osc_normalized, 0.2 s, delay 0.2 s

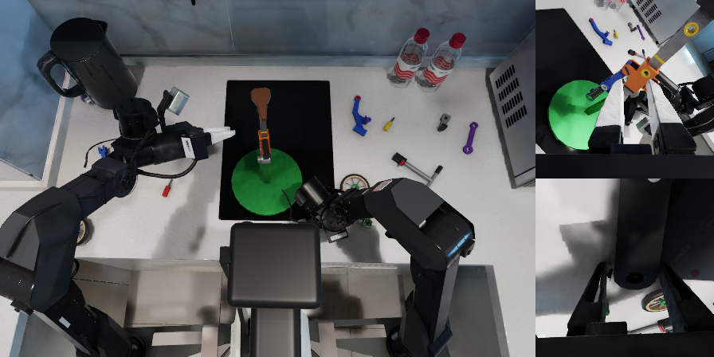R 274 -180 15, 22 -14 -97, 94 28 17, 42. L 405 62 271, 34 -88 -32, -62 -47 63, 18. Camera 74 -20 929, 32 0 -95, -4 -100 -1

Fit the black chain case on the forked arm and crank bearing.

[0.000, 0.000, 0.000, 0.001, -0.001, -0.005, 1.00, 0.000, 0.000, 0.000, 0.000, 0.000, 0.000, 0.66]
